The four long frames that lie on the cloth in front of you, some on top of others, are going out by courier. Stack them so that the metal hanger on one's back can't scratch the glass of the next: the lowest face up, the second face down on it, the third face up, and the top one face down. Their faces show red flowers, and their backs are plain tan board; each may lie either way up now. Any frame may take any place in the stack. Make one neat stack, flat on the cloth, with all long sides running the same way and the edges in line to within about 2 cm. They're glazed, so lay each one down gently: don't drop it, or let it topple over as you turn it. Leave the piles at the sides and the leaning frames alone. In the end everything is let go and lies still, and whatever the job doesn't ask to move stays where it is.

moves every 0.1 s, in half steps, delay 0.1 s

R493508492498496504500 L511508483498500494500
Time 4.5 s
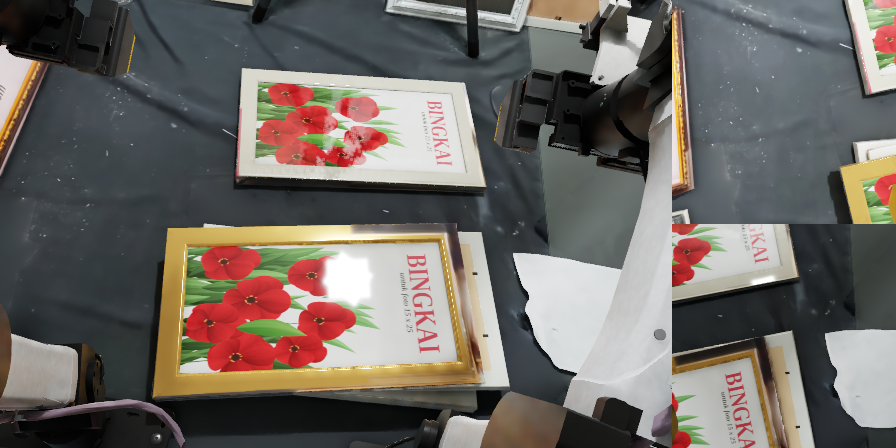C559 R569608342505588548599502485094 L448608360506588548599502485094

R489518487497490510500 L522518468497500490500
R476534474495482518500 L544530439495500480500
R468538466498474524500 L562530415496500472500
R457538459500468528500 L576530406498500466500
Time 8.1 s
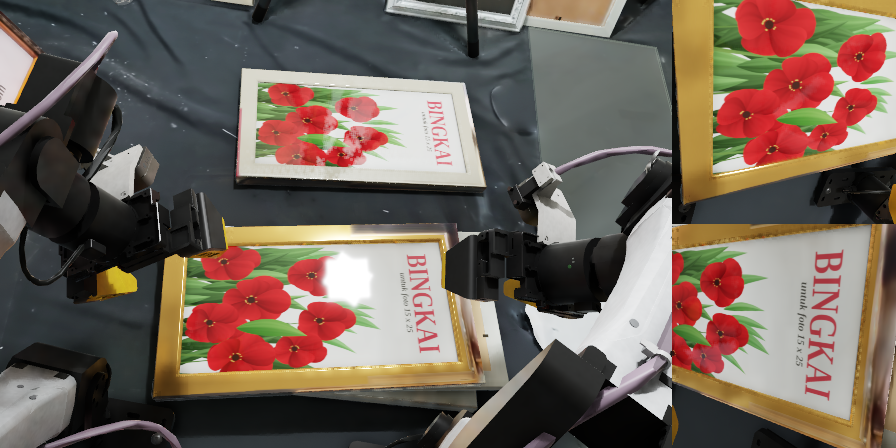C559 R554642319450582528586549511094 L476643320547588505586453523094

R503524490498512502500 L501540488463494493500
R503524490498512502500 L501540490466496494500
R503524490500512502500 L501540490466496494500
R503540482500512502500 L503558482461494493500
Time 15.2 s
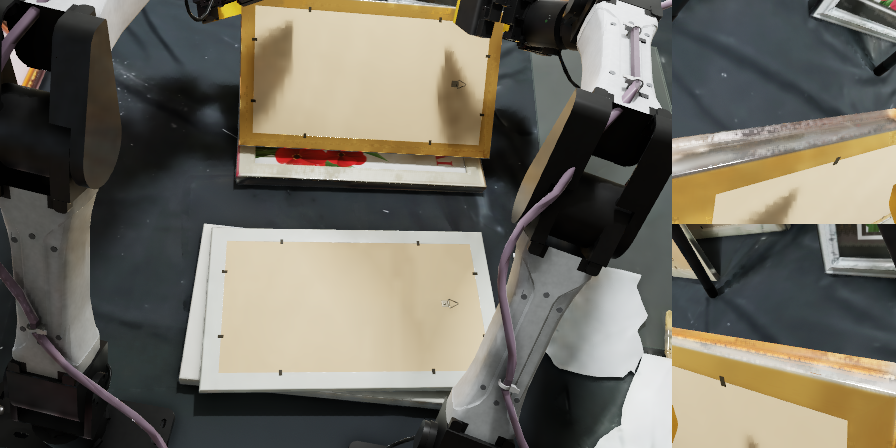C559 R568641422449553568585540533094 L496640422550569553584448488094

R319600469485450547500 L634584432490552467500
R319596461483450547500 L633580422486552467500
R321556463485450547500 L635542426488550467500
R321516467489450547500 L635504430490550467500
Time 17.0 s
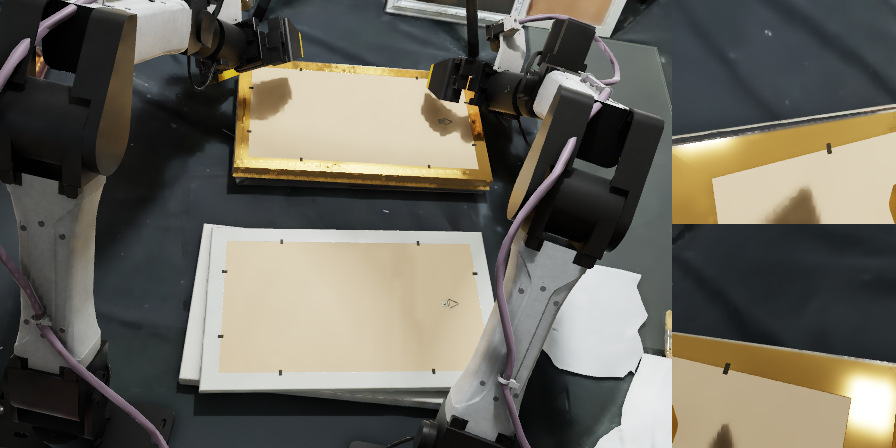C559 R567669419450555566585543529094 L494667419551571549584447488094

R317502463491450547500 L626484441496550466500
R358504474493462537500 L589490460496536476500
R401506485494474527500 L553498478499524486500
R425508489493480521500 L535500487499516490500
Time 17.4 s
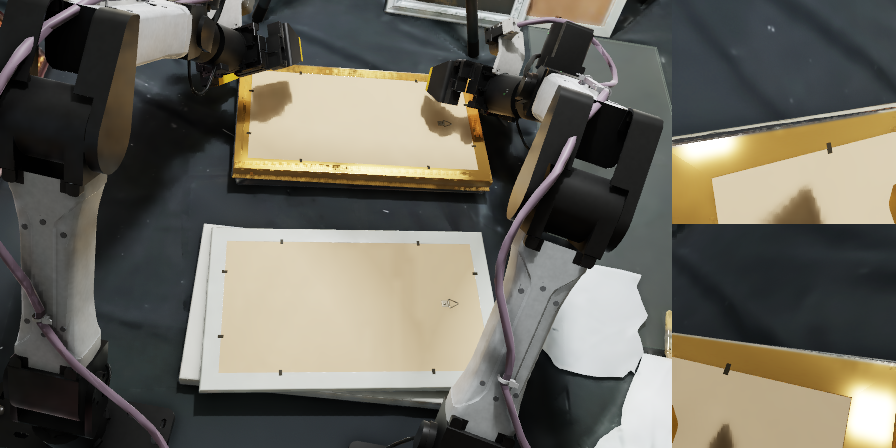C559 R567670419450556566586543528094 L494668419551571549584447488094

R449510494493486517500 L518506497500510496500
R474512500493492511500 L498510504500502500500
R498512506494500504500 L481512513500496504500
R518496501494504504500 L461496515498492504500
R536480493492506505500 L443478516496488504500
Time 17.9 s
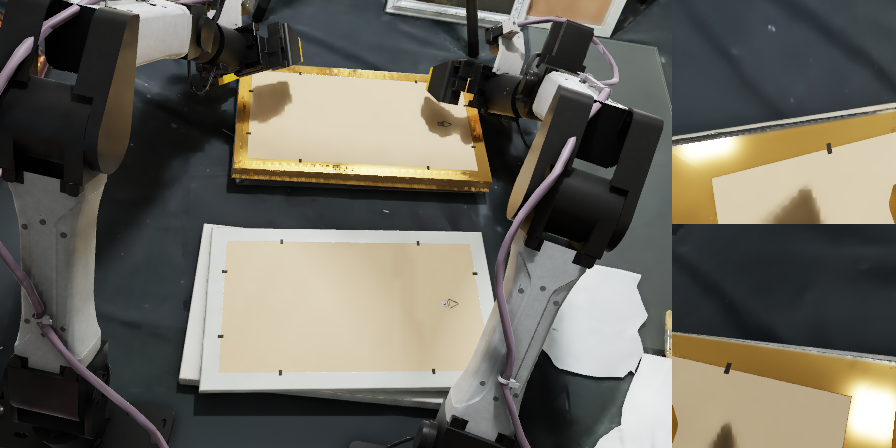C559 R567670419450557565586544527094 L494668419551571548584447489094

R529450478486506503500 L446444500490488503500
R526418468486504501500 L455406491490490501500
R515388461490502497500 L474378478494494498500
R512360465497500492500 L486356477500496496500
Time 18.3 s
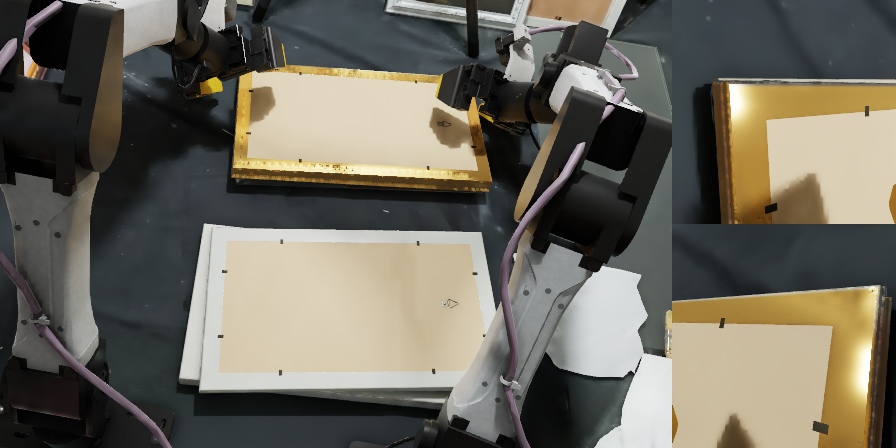C559 R569668410448566554583553515094 L487665412547580536586449501094

R510368449503498488500 L491374455506498496500
R509396429507496485500 L491402432510498499500
R505430405503496488500 L493434402508500501500
R500456390495494490500 L492458386504500506500
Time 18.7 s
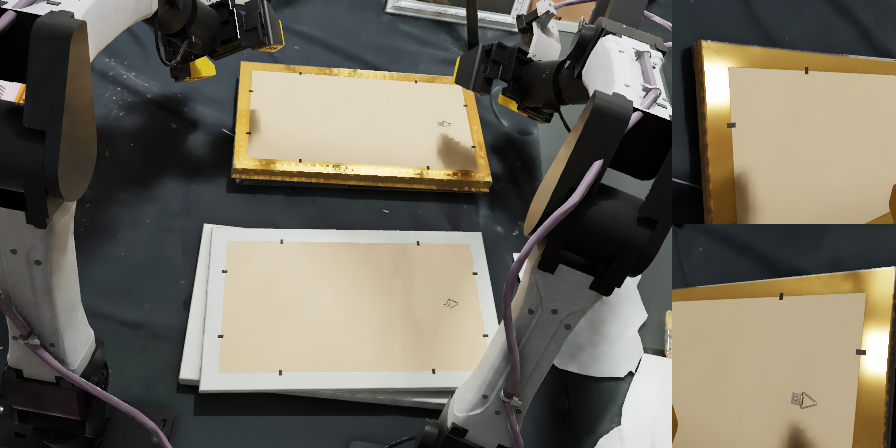C559 R570651398451569553586550515094 L486649401549579538585447501094

R496466386493494490500 L500468382505502508500
R496466388495492490500 L500468384505502510500
R494462388497490488500 L496468386505500510500
R496462388497490488500 L492470386505500512500
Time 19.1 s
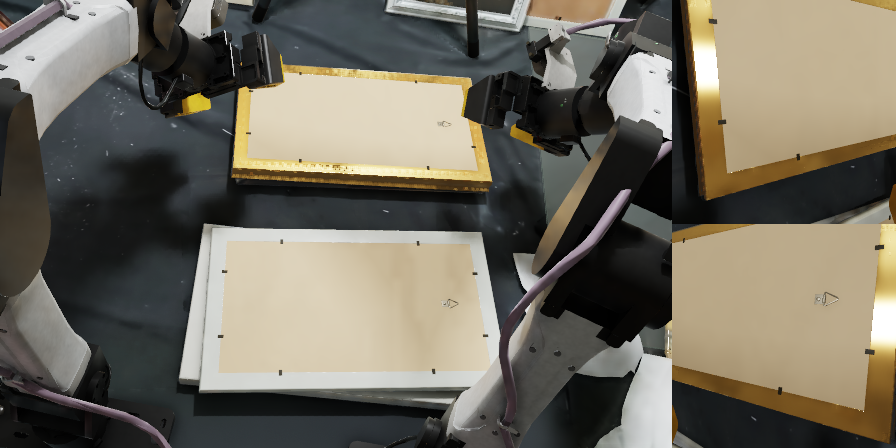C559 R569647378451574547586549514094 L488644379549579536586449497094

R496464388497490490500 L492474384505500512500
R496468388497490490500 L492476386505500512500
R496470388497488490500 L492478386505500512500
R494470388497488490500 L492480388505498512500
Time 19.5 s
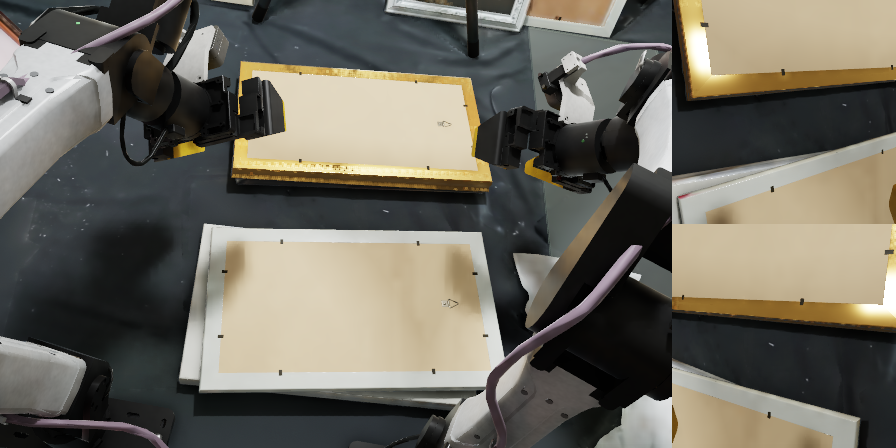C559 R568642358451577541587547514094 L489639357548581534587451493094

R496470388497486490500 L490482388505498512500
R496472388497486490500 L488482389505498512500
R496474390497486490500 L486482391505496512500
R496476392497484490500 L487482395505496512500
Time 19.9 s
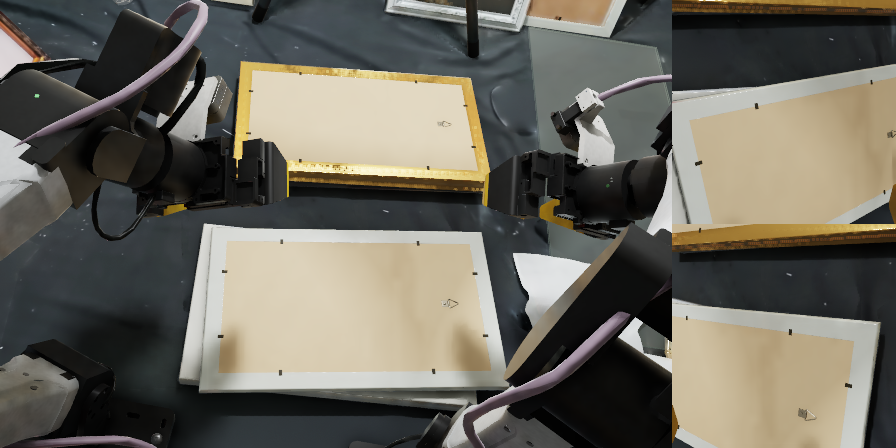C559 R567636338452580535587546515094 L490635334548582531588454486094

R498482412499486490500 L484488419505492510500
R499488430499486490500 L484492443505488510500
R499494460500488494500 L482500479503486510500
R499500480500492496500 L484502503503484508500
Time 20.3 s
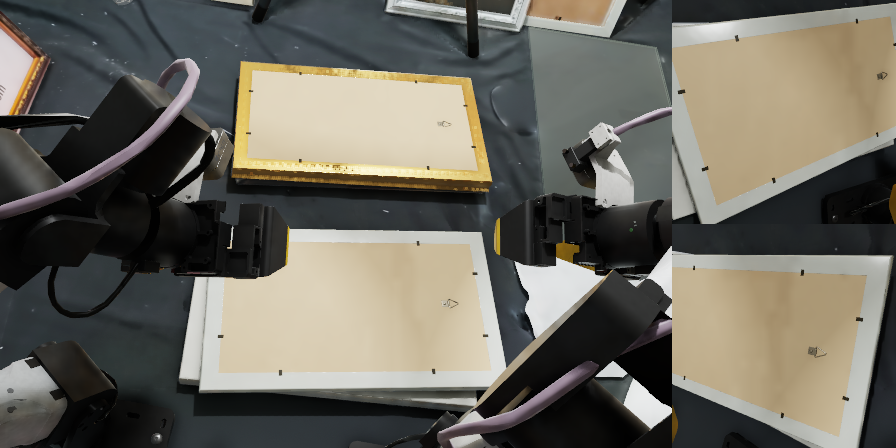C559 R567633325453582532588543518094 L490632320548583530588455482094

R497502492 L485502515504486506500
R496500494 L489502513504490506500
R496500494 L489502513504492506500
R496498496 L489502511504492506500
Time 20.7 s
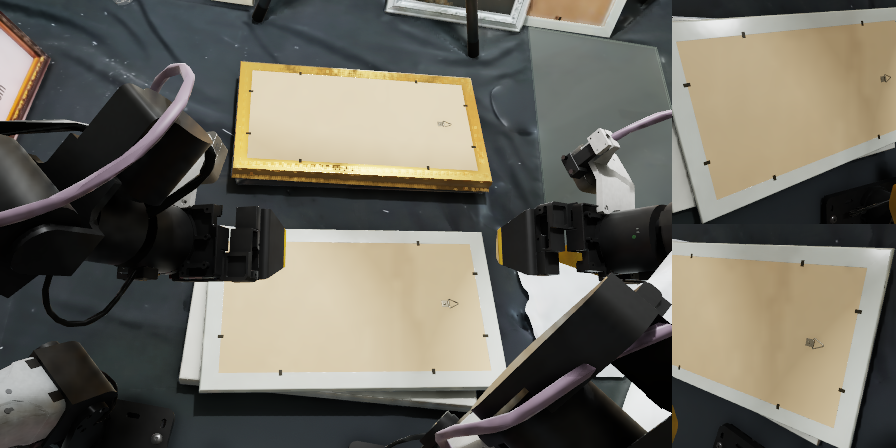C559 R567634325453583531588542520094 L489632320546583532589456486094

R496498496 L491500509504494506500
L494500506502496504500
L498500504
hold
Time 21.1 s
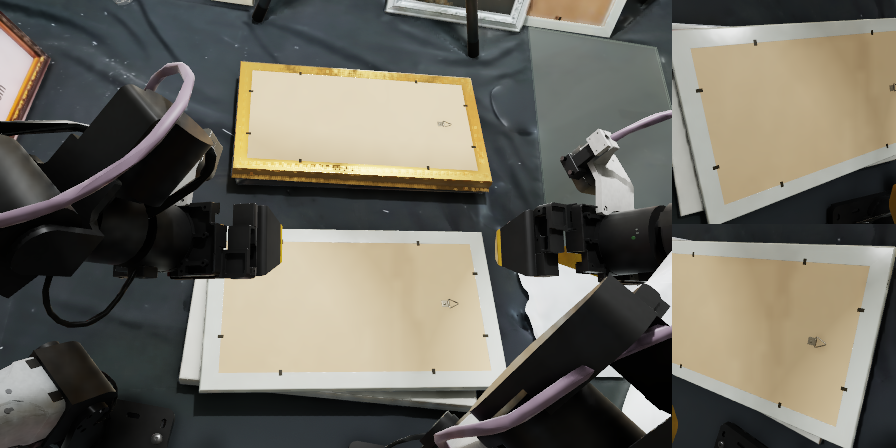C559 R567633325453583531588542520094 L488633321544583535590458487094

hold
hold
R499518492502504502500 L502516496504498498500
R499534484504508504500 L501534492508492495500
R496554474507512508500 L497564486512486495500
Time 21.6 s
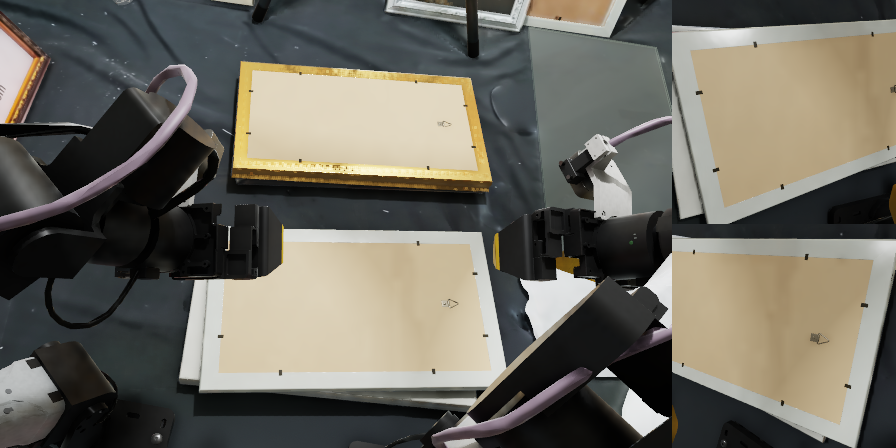C559 R567636322453583531588544518094 L489635321544583535590458486094

R496564472511514509500 L491578487514478493500
R494572470513516511500 L487588487518474493500
R494572470515518511500 L485590489520470493500
R492574469515516511500 L485590485522474494500
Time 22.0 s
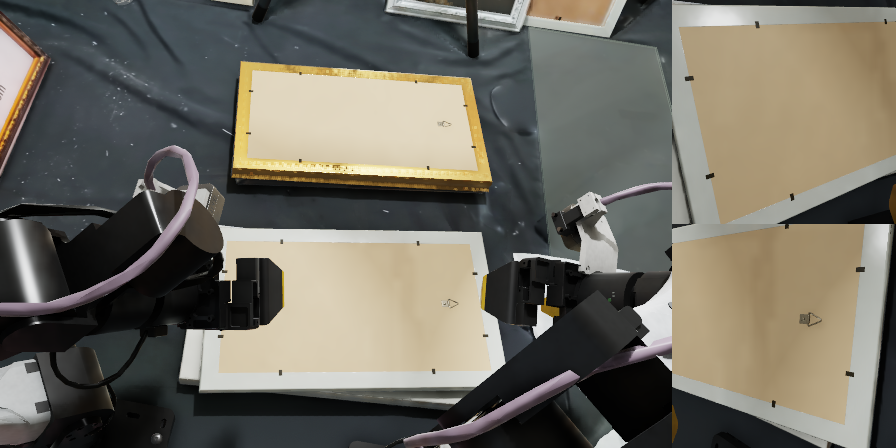C559 R566650315453580538588548509094 L490650315546578543588456484094

R492574467517512511500 L489588485524478492500
R490572471513504507500 L495578482519484491500
R490570475510496503500 L499570480513486489500
R495556482508494503500 L499550488507486489500
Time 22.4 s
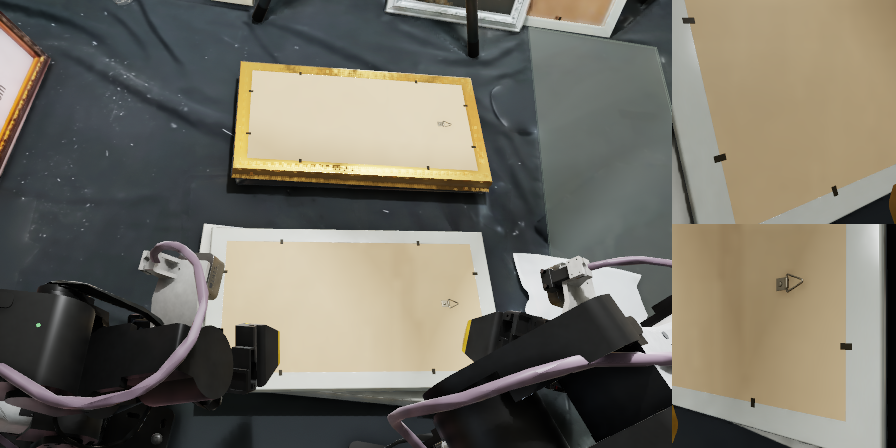C559 R565663309453576545586551505094 L490665308547573549588457480094

R495544486506494504500 L496540496505486492500
R500524494504494500500 L496522504504488494500
R500512498 L496512506504492496500
R502506502 L497506508502494498500
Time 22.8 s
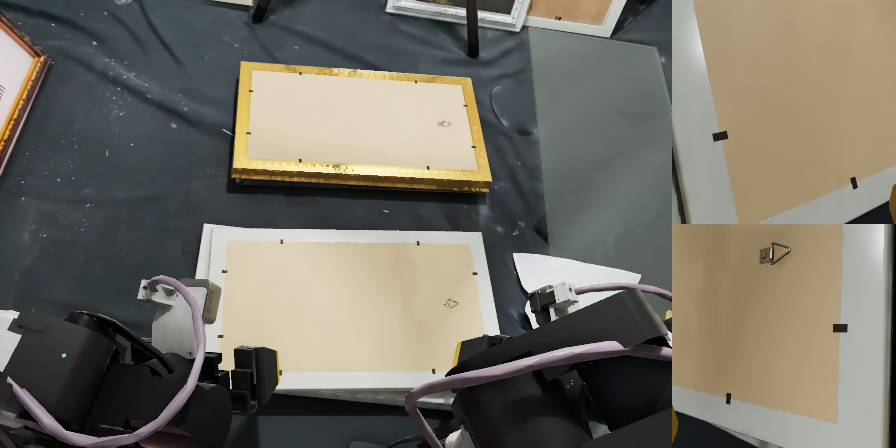C559 R564667307451575546586551508094 L490669307548571551587454483094

R502506502 L496506506
R502506502 L496506506
R500504500 L496506504
L496504504
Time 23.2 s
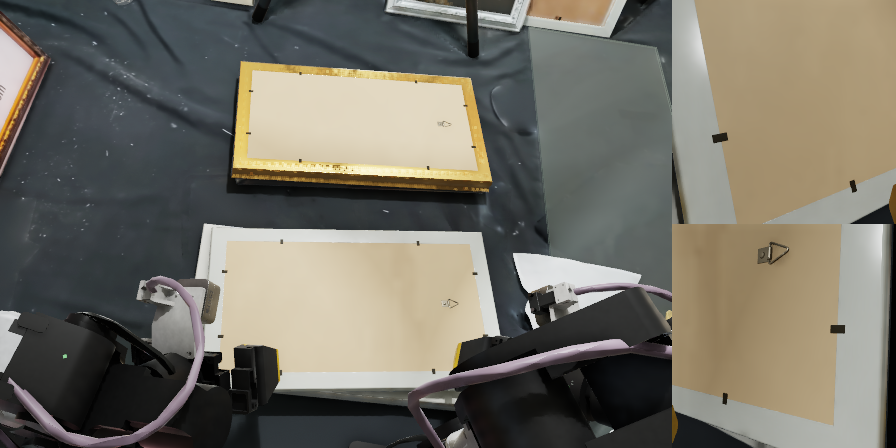C559 R564668307451574545585551508094 L490670307547571552587454483094

L498502504
hold
hold
hold
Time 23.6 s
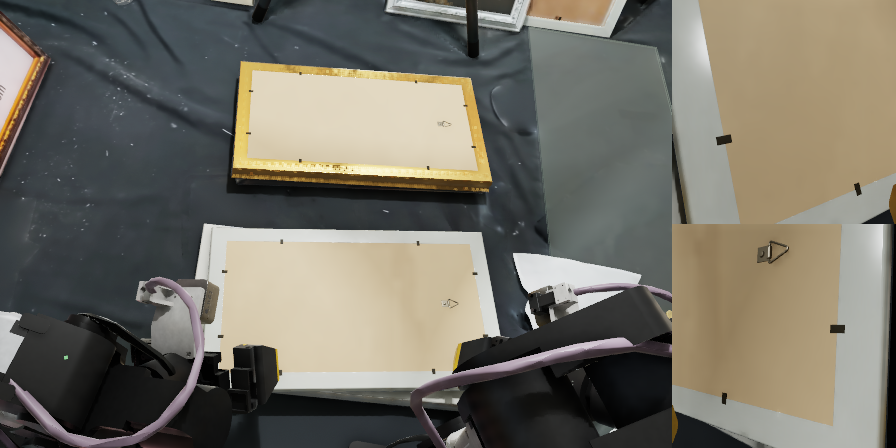C559 R564668307451574545585551508094 L490670307547571552587454483094

hold
R492502501498494500500 L506498498498500496500
R482504499494486500500 L514496493493498492500
R476502500494484502500 L517496491491498489500
R474502498492484505500 L519496487487498489500
R474500496495490508500 L519492487487500489500
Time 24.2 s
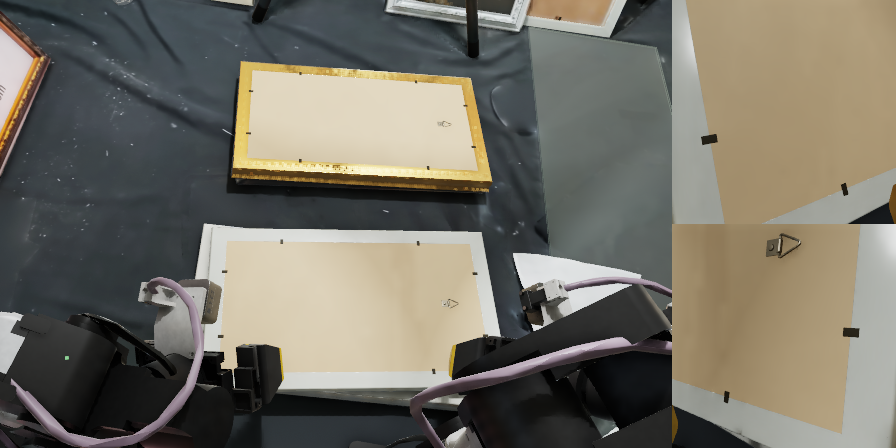C559 R563669307449576541586550513094 L492670307549570552586451485094

R470496494495494512500 L523488484487502487500
R461496493493500521500 L529480482489504483500
R451494489494502525500 L535472480488504479500
R441494488492502531500 L540462477486504475500
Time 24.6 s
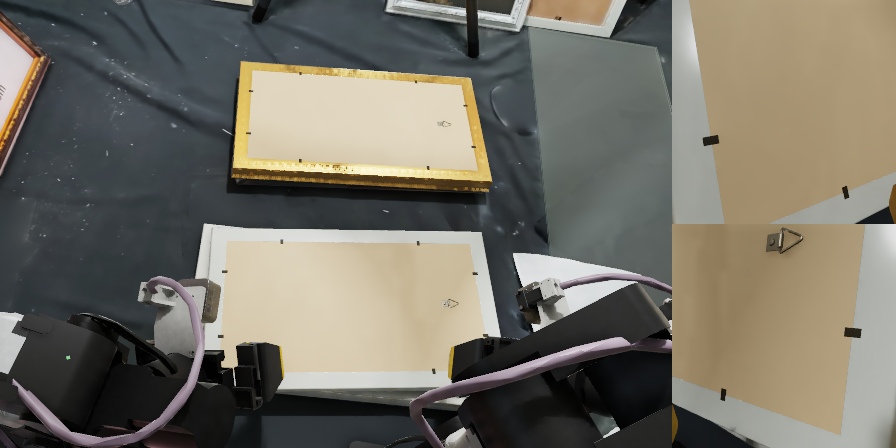C559 R563669307449577540586549514094 L492670307549570552586451486094

R431492485491502537500 L544454477486504471500
R435492487492502535500 L544454477486504471500
R437492486492502535500 L544456477486504471500
R437492486492502535500 L544456477486504471500
R437492486492504535500 L544456477486504473500
R437490486490504535500 L544456477486504473500
R437492486490502535500 L544456477486504471500
R437492486490502535500 L544454477486504471500
R437492486490504535500 L544456477486504471500
R455492491494502523500 L531470482489504481500
R476494496497502514500 L519484487493502488500
R490496499499506508500 L508492493496502496500
R502498500500508504500 L498500498500502502500
R500494500502510506500
R496490500503510508500 L502500496
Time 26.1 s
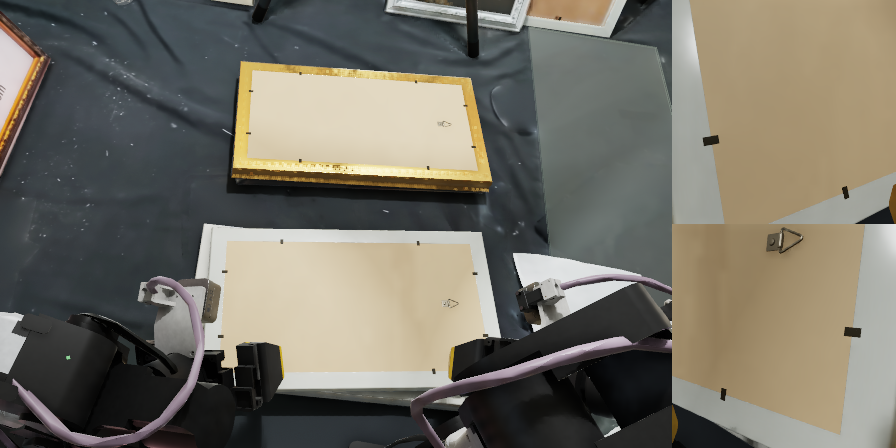C559 R563669307449576540586550513094 L492670307549570552586451486094

R488490503501504510500 L509498491494502496500
R478490504501498510500 L515496487489502491500
R474490502499498512500 L519490485489502489500
R470490500499500516500 L523486482489504487500
R460490499498502522500 L529478482489504483500
R452488495496504526500 L533472480489504481500
R441488494496504532500 L540462477486504475500
R431486491495506538500 L546454477486504471500
R435486493495506536500 L544454477486504471500
R437486492495506536500 L544454477486504471500
R437486492495504536500 L544454477486504471500
R437486492495504536500 L544456477486504473500
R437486492494504534500 L544456477486504473500
R437486492494504534500 L544454477486504471500
R437486492494504534500 L544454477486504471500
R437486492494504534500 L544454477486504471500
R456488497498504526500 L531470482489504481500
R476490502501504516500 L519484487493502488500
R490490503503506510500 L507492491496502496500
R502492504504508504500 L498500498500502502500
R500488504504510506500
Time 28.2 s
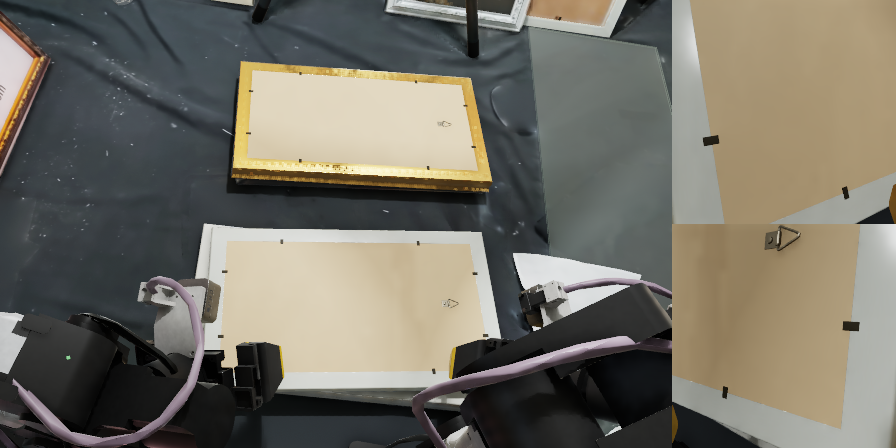C559 R563669307449576541585551512094 L492670307549570552586451486094

R496486506507512510500 L502498496
R488486507505506510500 L507498491494502496500
R478488506503498510500 L515496487489502491500
R474488504501498512500 L519490485489502489500
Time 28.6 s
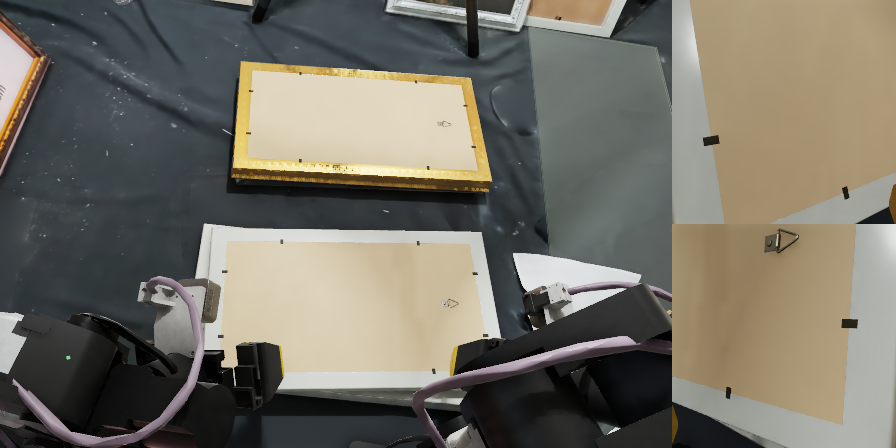C559 R563669306449575542585552510094 L492670307549570552586451486094

R470488502501500516500 L523486482489504487500
R460488501499502520500 L529478482489504483500
R452486499500504526500 L533470480489504481500
R442486496498504532500 L540462477486504475500
R433484495497506538500 L546454477486504471500
R436484497497506536500 L544454477486504471500
R438484496497506536500 L544454477486504471500
R438484496499506536500 L544454477486504471500
R438484496499506536500 L544456477486504473500
R438484496499506536500 L544456477486504473500
R438484496496506534500 L544454477486504471500
R438484496496506534500 L544454477486504471500
R438484496496504534500 L544454477486504471500
R440464500498502530500 L545430479486504471500
R440442504498500524500 L543406481488504471500
R445404516501502518500 L543366485488504471500
R454380527505508512500 L551332486486506467500
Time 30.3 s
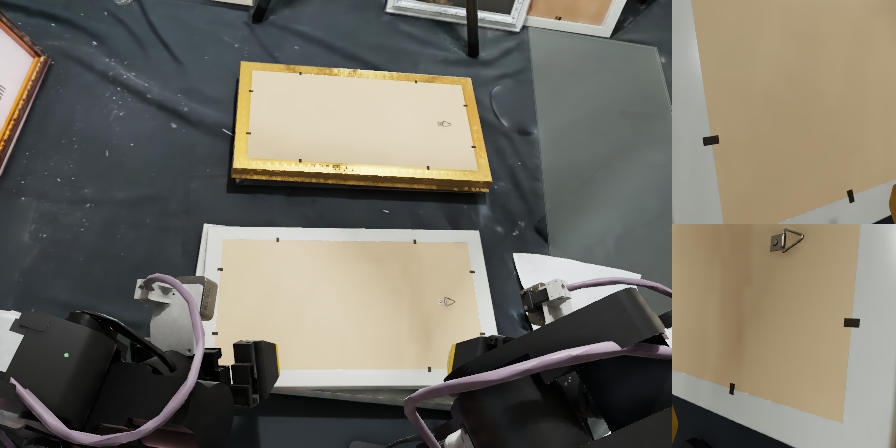C559 R561663306448575541585552511094 L490666308545572553588454487094

R457370541513512511500 L556322494485512465500
R458368551517516515500 L556328498484518467500
R452374562524514524500 L554344504486528471500
R453376566530510532500 L557356506486536473500
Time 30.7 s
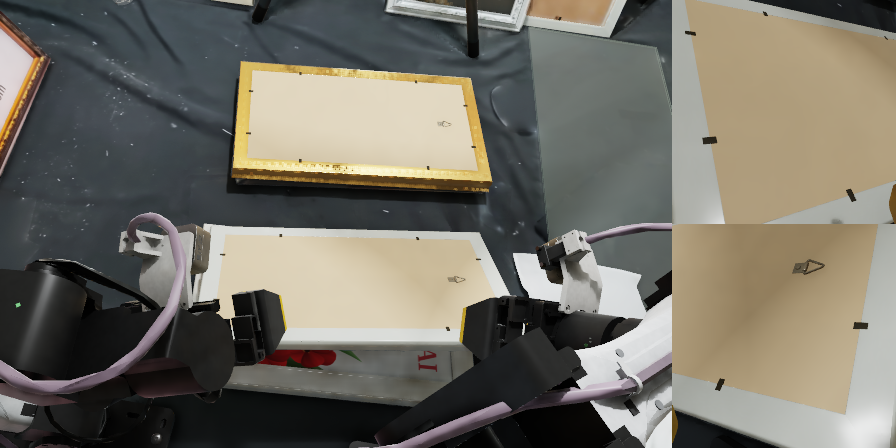C559 R562645312457578546590542513094 L491645314546569555585448494094

R451388568537506536500 L558378504488544477500
R455394569545504537500 L564392499490550477500
R455398571547500539500 L570398499492554474500
R455394575551496539500 L574398501492556472500
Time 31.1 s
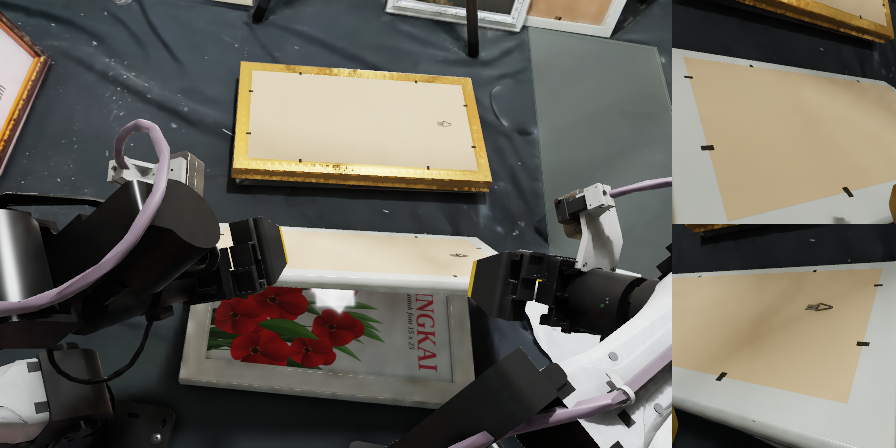C559 R561634321455570556588544518094 L490634324545570555586448496094

R452384582551492539500 L577390509494558470500
R448374586549488541500 L579382514496558468500
R444356584539486541500 L581362516498558466500
R437342579529484544500 L583346516499558464500
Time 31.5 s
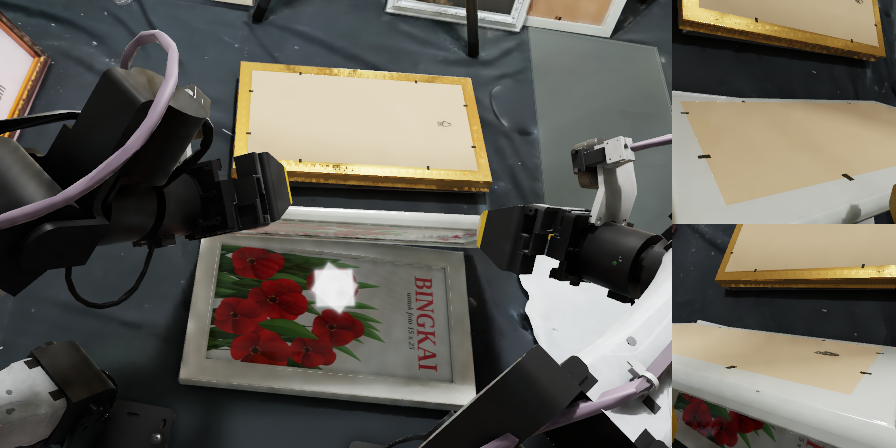C559 R561623333450558564586542529094 L490625336545573551587450496094

R436346581523482544500 L588346524501558462500
R432356583519480545500 L592354530503556460500
R431390595515478547500 L601388543503556460500
R427414603513476545500 L610418552503556458500
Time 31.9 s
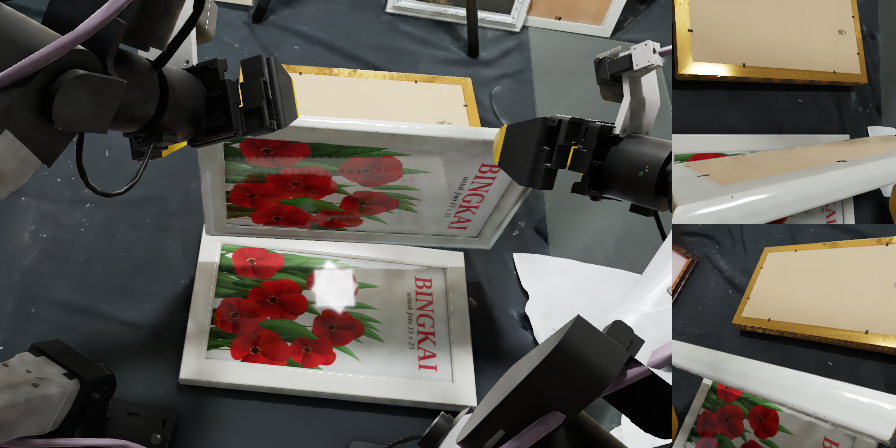C559 R562610349447554565584542534094 L491612351545574550587451495094

R423430608509474545500 L616432558503556458500
R417434606507472546500 L621434560503556458500
R413438598507472544500 L624436551505556456500
R406444589509470541500 L625440543505556454500
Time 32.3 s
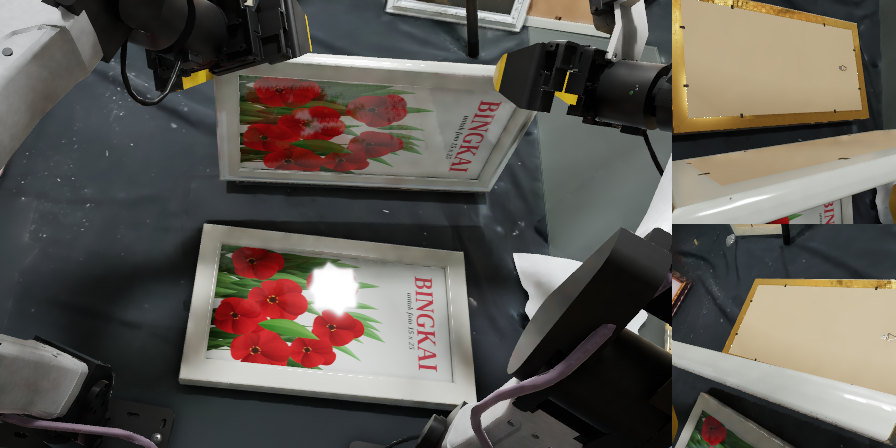C559 R565612370445554564583544534094 L493614371544574550587452494094

R400468561507470542500 L621460515503556454500
R395488542507468542500 L620478496503556454500
R388488536505466542500 L618476490501556456500
R381490541501464542500 L618484492495556458500
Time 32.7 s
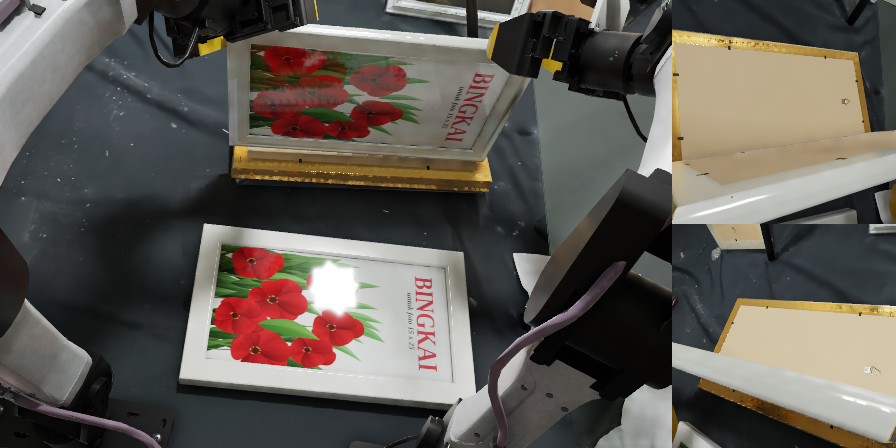C559 R566617382446554565583544533094 L495618384546572552587451492094

R372478567501462542500 L622478521493556458500
R374472589499464540500 L635458545497560456500
R367480602497464540500 L640462554497560454500
R359482602495462538500 L646466554499562454500
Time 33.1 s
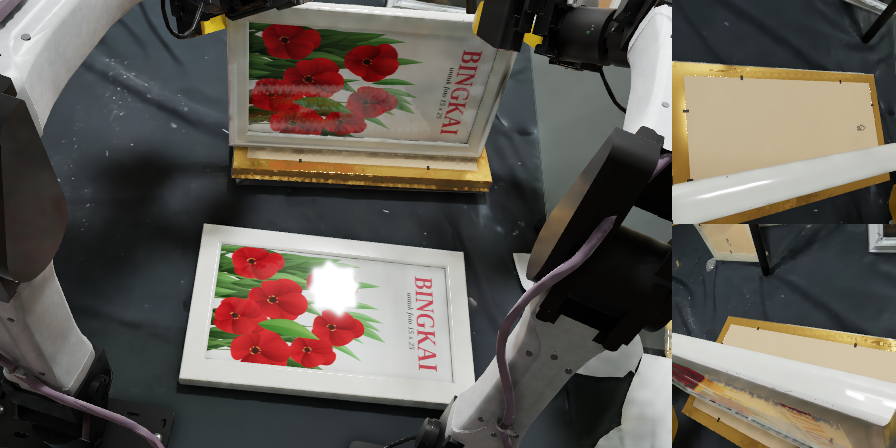C559 R565621400444553564582545535094 L493623401544574551587452494094

R352496593497460538500 L651476543499562452500
R346502587501460538500 L655484537501562452500
R342524561503458540500 L657502513503560452500
R341542543503458540500 L660518497505560452500
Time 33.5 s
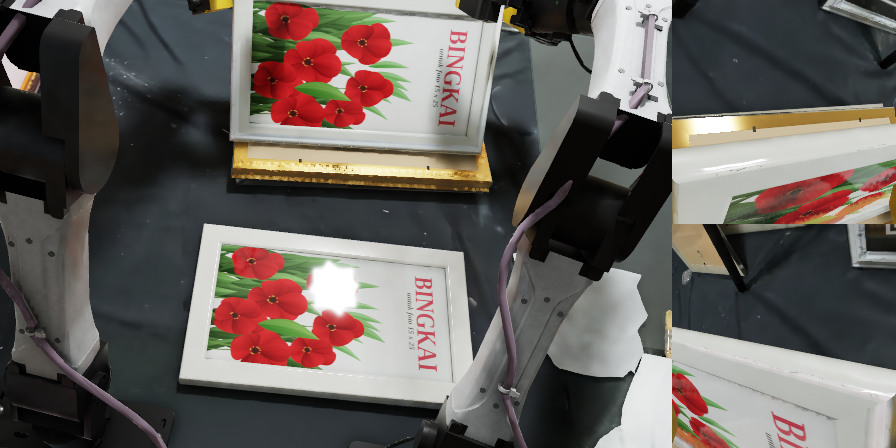C559 R565632418445555563583546532094 L493634419545575549587451494094

R340558509501456540500 L658534465503560454500
R339580487497454540500 L656554439499560454500
R337578469493454541500 L655554421493560456500
R339566463491454541500 L656544413489560457500
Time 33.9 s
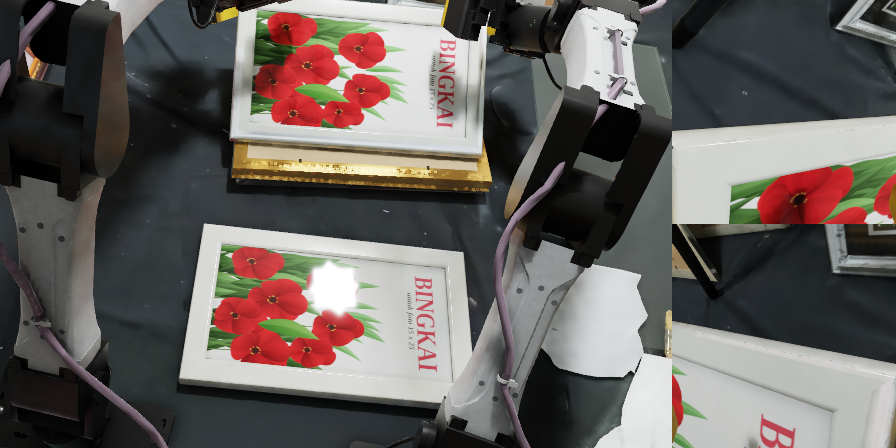C559 R565648423446553565583545533094 L493649424546571553587451491094

R339524467495454540500 L657504419491560457500
R339492469497454540500 L657474425493558456500
R342474473499454540500 L657454427497558456500
R342470473499454540500 L657450429497558456500
